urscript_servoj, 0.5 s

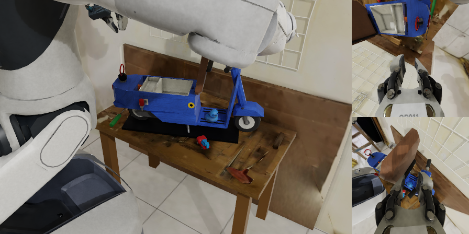R joints -23 -25 1 -88 -26 -40 7, 484 -171 336, 33 82 -46, 93 -37 0, 29. L joints -38 -48 67 -127 74 -19 -9, 339 177 328, 22 -27 -94, -58 74 -35, 24. Camera -219 -780 684, 54 64 -55, 76 -65 0
servoj([-0.3986, -0.4409, 0.0133, -1.5371, -0.4573, -0.6934, 0.1144]) # right
rq_move(196) # right
servoj([-0.6672, -0.8452, 1.1720, -2.2106, 1.2892, -0.3355, -0.1493]) # left
rq_move(207) # left

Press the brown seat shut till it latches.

servoj([-0.3940, -0.4677, 0.0152, -1.5146, -0.4518, -0.6886, 0.1220]) # right
rq_move(193) # right
servoj([-0.6931, -0.8086, 1.2057, -2.2239, 1.3354, -0.3225, -0.1248]) # left
rq_move(206) # left
